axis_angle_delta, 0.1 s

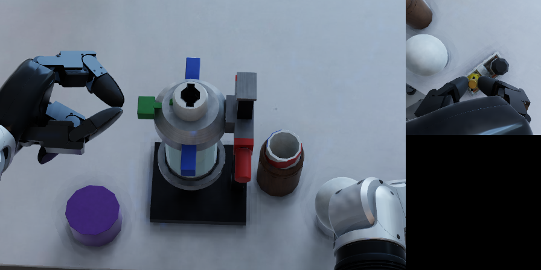R 347 -227 38, 25 16 -95, 51 -86 -1, 12, tips -13 67 124, -13 87 122, -50 35 57. L 388 87 172, -2 -98 -18, 100 -1 -2, 5, tips 3 75 122, 5 86 128, 44 38 56. Camera 4 -1 863, 46 1 -89, 2 -100 0

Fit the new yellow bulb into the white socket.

right position: 0.0 0.0 0.7; rotation: 0.96 0.13 0.23 0.4; gripper: 0.0; index: 0.0 0.0 0.0
left position: -0.9 0.1 0.2; rotation: -0.77 -0.23 -0.60 2.2; gripper: 0.7; thumb: 0.0 0.0 0.0; index: 0.0 0.1 0.0
